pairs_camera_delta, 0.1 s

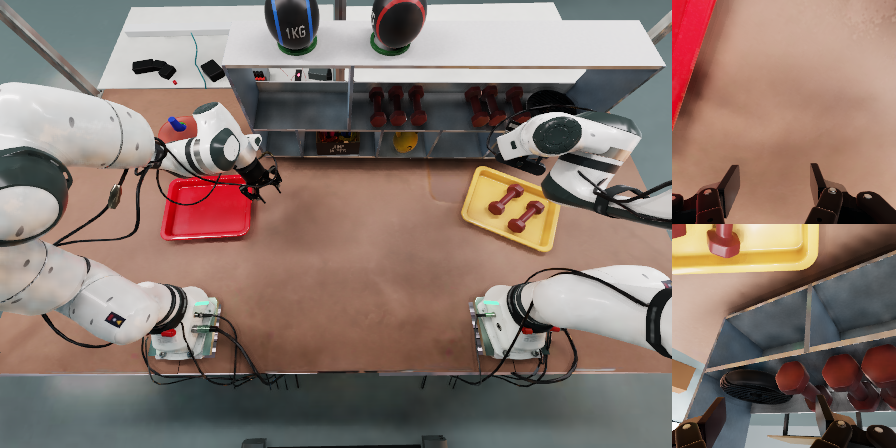R 581 -275 776, 46 -31 83, -85 -44 30, 77. L -233 -101 931, 28 53 80, 83 -56 7, 63. Camera 935, -1 -35 -94

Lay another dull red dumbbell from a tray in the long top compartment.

R: position x=+30 y=+39 z=+73 rotation rx=-4.7 ry=+4.6 rz=+10.6 grip=-1 | L: position x=+0 y=+0 z=+0 rotation rx=-0.1 ry=+0.0 rz=+0.0
